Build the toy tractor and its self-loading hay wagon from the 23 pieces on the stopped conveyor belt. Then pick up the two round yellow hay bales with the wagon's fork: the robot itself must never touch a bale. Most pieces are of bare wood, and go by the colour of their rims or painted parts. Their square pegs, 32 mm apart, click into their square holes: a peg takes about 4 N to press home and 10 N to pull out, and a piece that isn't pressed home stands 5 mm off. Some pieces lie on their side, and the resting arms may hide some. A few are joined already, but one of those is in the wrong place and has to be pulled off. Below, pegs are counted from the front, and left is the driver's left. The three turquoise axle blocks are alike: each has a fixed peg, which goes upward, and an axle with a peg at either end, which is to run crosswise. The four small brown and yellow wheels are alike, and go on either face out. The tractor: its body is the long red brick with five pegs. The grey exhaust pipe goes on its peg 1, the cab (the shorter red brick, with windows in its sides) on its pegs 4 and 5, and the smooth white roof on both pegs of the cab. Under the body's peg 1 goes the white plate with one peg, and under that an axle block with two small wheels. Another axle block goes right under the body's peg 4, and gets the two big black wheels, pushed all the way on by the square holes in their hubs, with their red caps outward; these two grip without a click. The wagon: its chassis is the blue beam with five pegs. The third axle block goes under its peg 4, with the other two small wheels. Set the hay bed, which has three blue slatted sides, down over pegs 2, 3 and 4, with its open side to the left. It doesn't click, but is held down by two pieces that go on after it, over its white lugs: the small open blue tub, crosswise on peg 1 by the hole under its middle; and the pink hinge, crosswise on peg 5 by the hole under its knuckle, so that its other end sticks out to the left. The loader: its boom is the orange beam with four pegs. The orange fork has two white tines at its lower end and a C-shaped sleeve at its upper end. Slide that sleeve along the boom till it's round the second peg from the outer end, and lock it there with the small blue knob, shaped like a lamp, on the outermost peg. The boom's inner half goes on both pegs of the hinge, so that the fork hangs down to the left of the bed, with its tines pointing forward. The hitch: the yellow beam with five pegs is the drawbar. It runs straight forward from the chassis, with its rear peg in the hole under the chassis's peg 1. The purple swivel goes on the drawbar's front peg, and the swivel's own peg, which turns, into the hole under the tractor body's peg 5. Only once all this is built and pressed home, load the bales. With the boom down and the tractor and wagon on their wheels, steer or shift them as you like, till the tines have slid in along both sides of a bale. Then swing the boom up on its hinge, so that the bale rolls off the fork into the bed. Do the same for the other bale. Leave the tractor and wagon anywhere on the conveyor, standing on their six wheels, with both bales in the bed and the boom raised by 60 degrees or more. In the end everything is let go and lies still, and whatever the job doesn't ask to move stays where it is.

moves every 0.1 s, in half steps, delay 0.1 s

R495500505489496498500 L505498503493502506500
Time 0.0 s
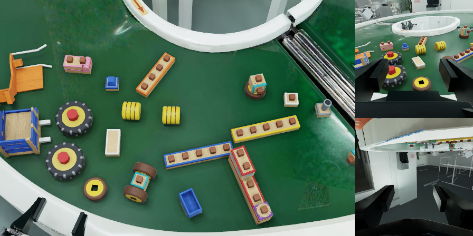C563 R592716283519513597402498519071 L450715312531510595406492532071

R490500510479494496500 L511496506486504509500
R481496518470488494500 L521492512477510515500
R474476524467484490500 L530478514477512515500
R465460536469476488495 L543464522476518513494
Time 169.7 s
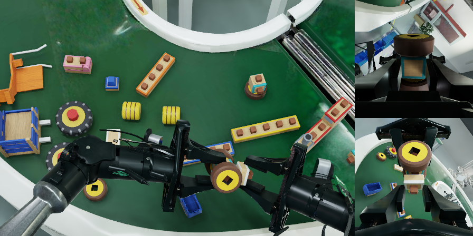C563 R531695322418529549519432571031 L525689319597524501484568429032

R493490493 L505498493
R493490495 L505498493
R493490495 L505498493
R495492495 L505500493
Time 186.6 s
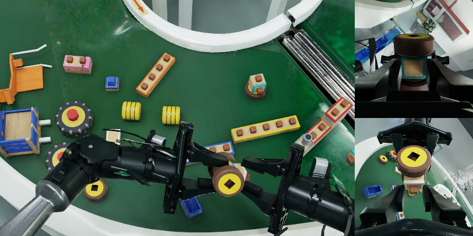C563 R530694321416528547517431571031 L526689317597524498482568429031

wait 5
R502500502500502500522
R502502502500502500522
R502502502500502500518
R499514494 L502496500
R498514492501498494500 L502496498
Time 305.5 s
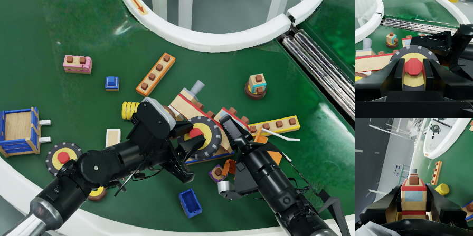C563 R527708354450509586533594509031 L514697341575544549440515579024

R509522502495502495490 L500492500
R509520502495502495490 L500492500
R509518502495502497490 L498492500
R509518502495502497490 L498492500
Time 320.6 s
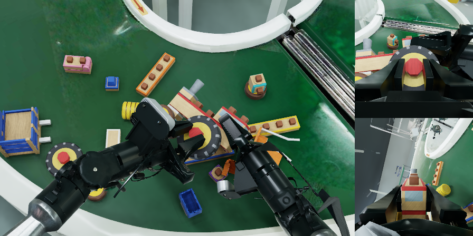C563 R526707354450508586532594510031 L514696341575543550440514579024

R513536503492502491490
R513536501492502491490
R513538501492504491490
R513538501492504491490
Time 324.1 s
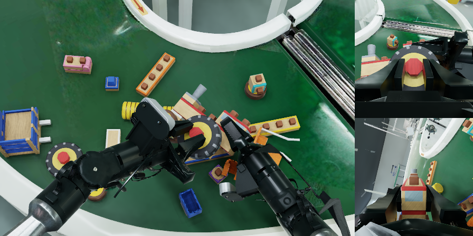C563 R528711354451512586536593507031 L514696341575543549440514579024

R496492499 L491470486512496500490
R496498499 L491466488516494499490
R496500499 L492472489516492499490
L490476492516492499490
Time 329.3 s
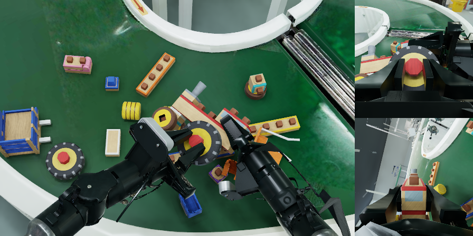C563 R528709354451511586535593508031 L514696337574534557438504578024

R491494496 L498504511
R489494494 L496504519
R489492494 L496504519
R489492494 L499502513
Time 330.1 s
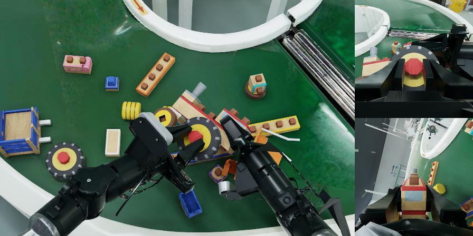C563 R528709354451512586535593507031 L513696340575534557438506578024

R480488490505494503490 L500500508
R480488490507494503490 L495502513500498502490
R480486490507494503490 L495502513
R480488490507494503490 L498502511
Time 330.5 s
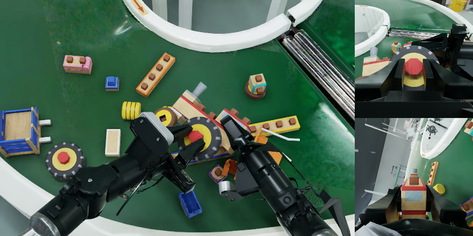C563 R528709354451512586536593507031 L514696340575535557438505578024

R491482496507498505490 L486508513501496504490
R502476502507500507490 L477514517501494504490
R502478500507500507490 L479512517501494504490
R498478498507498507490 L480512514501492504490
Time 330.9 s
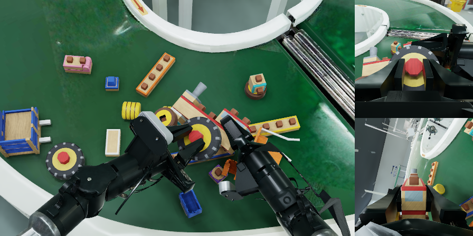C563 R528709354451512586536593507031 L513696340575534556439506579024

R491478496507498505490 L485512515501494504490
R486478493507496505490 L489510515499494504490
R486478493507496505490 L487510515499494504490
R487478495507496507490 L487510515499494504490
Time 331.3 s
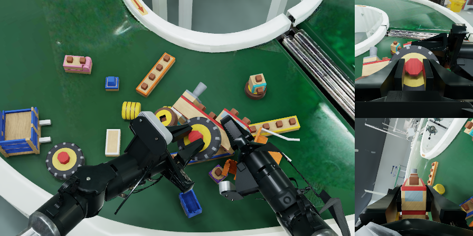C563 R528709354451512586536593507031 L513696340575534556439506579024

R484474491507494507490 L495512513491500504490
R480470490509494506490 L504514509483506506490
R480472490510494508490 L502514508485504505490
R480472490509494506490 L499514506491502504490
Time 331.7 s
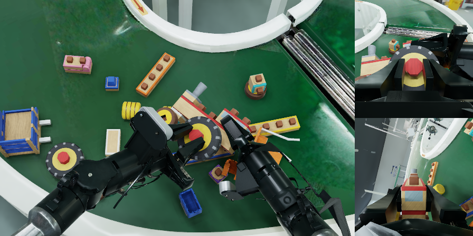C563 R528709354451512586536593507031 L514696340576538553440510579024

R475442489517492513490 L503532495489506506490
R469412486524490519490 L509552486484512510490
R466394483528490525490 L512564481482514512490
R461380479532488528490 L512570479480516512490
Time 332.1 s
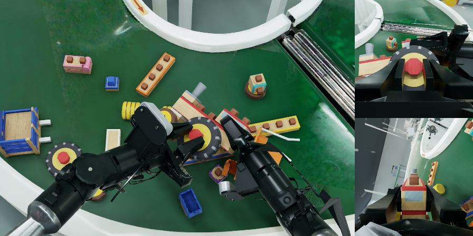C563 R528709354451512586536593507031 L514697340577540549442512581024

R456364474535486532490 L514578477476518513490
R458366474535486532490 L514576477478506511490
R456368474533486532490 L513574475480494510490
R458366476533486532490 L513574473484496510490
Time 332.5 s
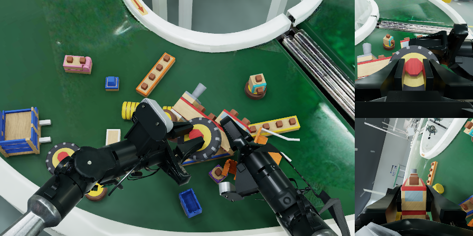C563 R528710354451513586537593507031 L514697341578542546444513582024

R456364476534486534490 L513572473484500510490
R454364475534486534490 L511572473486506511490
R454364475534486534490 L511570473484506511490
R454364475534486534490 L511572473484506511490
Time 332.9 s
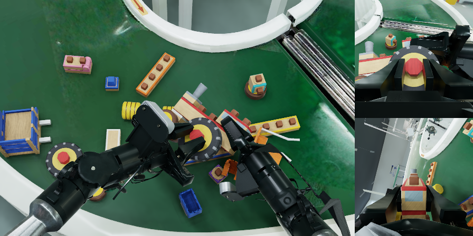C563 R528710354451513586537593507031 L514698341577542549441514580024

R454364475534486534490 L513570473484506511490
R454364475534484534490 L513570473484506511490
R454364475533484532490 L511570473484506511490
R454364475534484534490 L511570473486508511490
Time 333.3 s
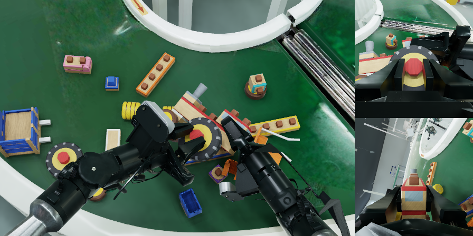C563 R528710354451513586537593507031 L514698341576542549441514579024

R454364475534486534490 L513570473486508511490
R454364475534486534490 L513570473486508511490
R454364475536484534490 L511570473484508511490
R454364475535484532490 L511570473484508511490
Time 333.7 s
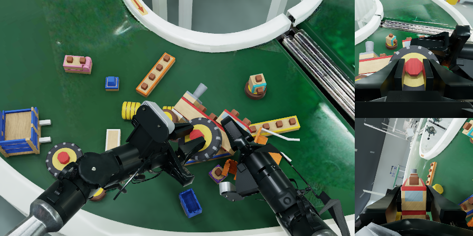C563 R528710354452513587537593507031 L514698341576542549441514580024

R454364475535484532490 L511570473484508511490
R500500500500500500490 L500500500500500500490
hold
R496484499 L502508498
R493480497505498505490 L502508498
R493480497505498505490 L502506498
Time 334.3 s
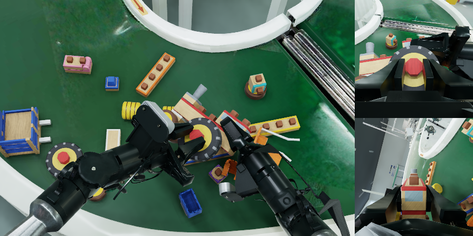C563 R528711354451514586538592506031 L514698341576542549441514580024

R489474498508498509490 L500502500
R487468497509496512490 L498498500498500498490
R489468496508496511490
R489470498508496511490
R489470498508496511490
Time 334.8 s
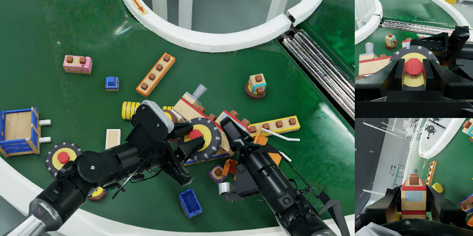C563 R528711354451514586537593506031 L514698341577542548442514580024

R489470498508498511490
R489470498508498511490
R489470498508496509490
R491472498508498509490
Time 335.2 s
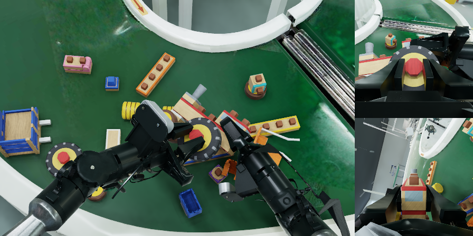C563 R528710354451513586537593507031 L514697341577542548442514580024

R491474498508498509490
R494478499506498507490
R496482499505498505490 L500506500
R496486499 L502508500
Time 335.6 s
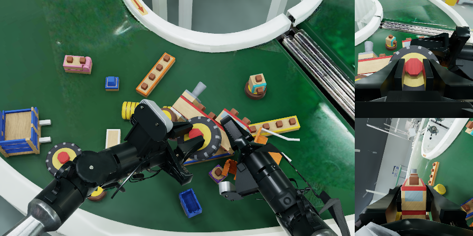C563 R528709354451511586535593508031 L514696341577541549442514580024

R496488499 L502510500
R496490499 L502510500
R496492499 L502512500
R496492499 L502512500
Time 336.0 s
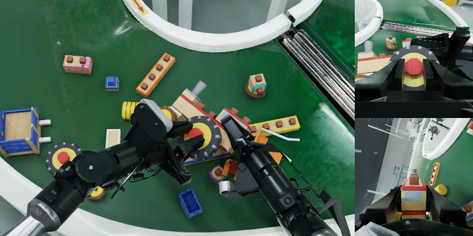C563 R528708354451510586534594509031 L514696341577541549442515580024

R496494499 L502514500
R496494499 L502514500
R496494499 L502514500
R491482496505498503490 L503522495496502503490
R489472494507496505490 L505528495495502505490
R486466493507496507490 L505532493495504507490
R484462493509496506490 L505536493493504507490
R482458491510496508490 L506540491493504507490
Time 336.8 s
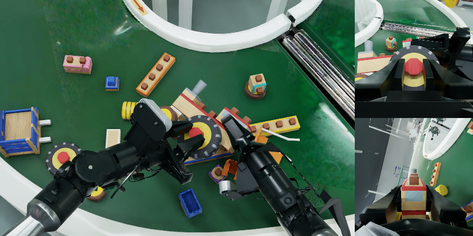C563 R528708354451509586533594509031 L514695341577540549441515580024

R480452490512494508490 L506542489494504509490
R478448490512494510490 L508544488492506510490
R477442488515494511490 L508548488492506510490
R477440488515494511490 L509550486492506512490
R477442488515494511490 L509550486492506512490
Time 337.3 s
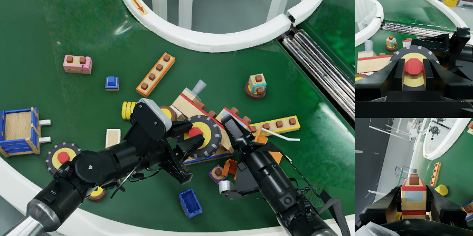C563 R528708354451509586533594509031 L514695341577540549441515579024

R477442488515494511490 L509550486492506510490
R477440488515494511490 L510550488492506510490
R477442488514494509490 L510550488492508510490
R477442488514492509490 L509550486492508510490
R477442488514492509490 L509550486492508510490
R477442488515494511490 L509550486492506510490
R477442488515494511490 L509550486492508510490
R474430485519492512490 L513558483491510516490
R470420484521490514490 L514564479492512520490
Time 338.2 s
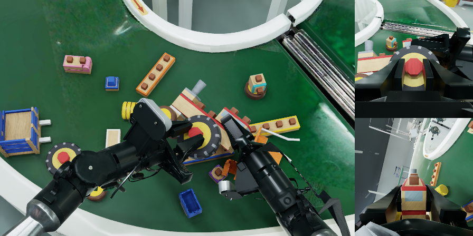C563 R528708354451509587533594509031 L513695341577541549441515579024

R470414482522490516490 L516568478490512520490
R470416482522490516490 L514570479490512519490
R470418482521490514490 L512570479490506512490
R470418484519490514490 L512570477491500508490
